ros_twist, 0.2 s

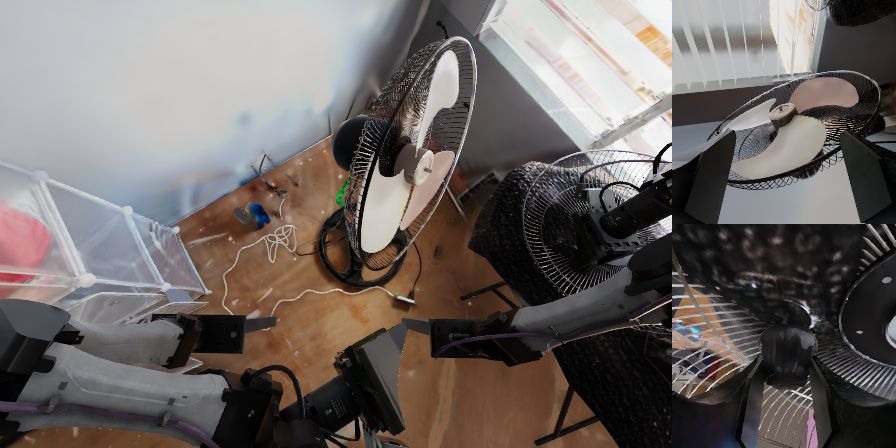R 169 -551 43, -25 10 -96, 9 -99 -13, 36. L 18 -82 241, 47 -86 -18, -12 14 -98, 87. Camera 57 -9 726, 27 2 -96, 2 -100 -2

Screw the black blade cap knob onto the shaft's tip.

right_twist: {linear: {x: -0.001, y: 0.001, z: 0.001}, angular: {x: -0.01, y: -0.01, z: 0.03}}
right_gripper: {position: 0.000}
left_twist: {linear: {x: 0.000, y: 0.000, z: 0.000}, angular: {x: 0.00, y: 0.00, z: 0.00}}
left_gripper: {position: 0.087}
